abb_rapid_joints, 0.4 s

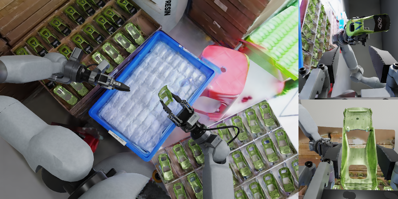R joints -41 75 -21 76 44 25 -58, 350 206 352, -6 93 37, 100 7 -1, 46. L joints 15 10 75 -95 -118 25 73, 272 337 331, 49 -87 -7, -1 -9 100, 45. Camera 150 85 1244, 16 17 -97, 73 -69 0
T_ROB_R: MoveAbsJ [-41.4,74.6,-20.8,75.9,43.5,25.1,-58.1], vmax, fine, tool0;
T_ROB_R: g_MoveTo 45.6;
T_ROB_L: MoveAbsJ [15.1,10.3,74.8,-95.0,-117.6,24.7,72.9], vmax, fine, tool0;
T_ROB_L: g_MoveTo 44.9;

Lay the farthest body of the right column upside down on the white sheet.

T_ROB_R: MoveAbsJ [-37.7,68.3,-26.3,86.7,28.8,4.6,-45.0], vmax, fine, tool0;
T_ROB_R: g_MoveTo 34.9;
T_ROB_L: MoveAbsJ [24.3,17.4,70.2,-88.5,-108.8,17.8,72.3], vmax, fine, tool0;
T_ROB_L: g_MoveTo 45.5;
